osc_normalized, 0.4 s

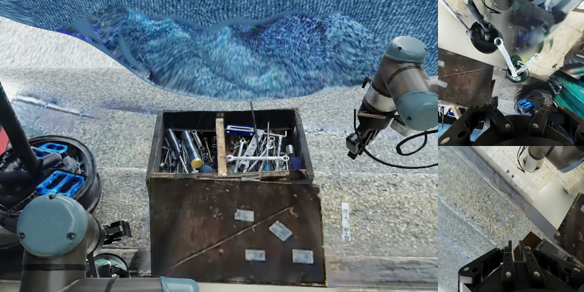R 472 -288 325, 5 8 -100, -37 93 6, 21. L 368 368 401, 45 -1 -89, 1 100 0, 88. Camera -93 263 1097, 65 -21 -73, -31 -95 0

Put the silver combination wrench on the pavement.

[0.283, 0.626, 0.054, -0.071, 0.010, 0.609, 0.52, 0.000, 0.000, 0.000, 0.000, 0.000, 0.000, -1.00]
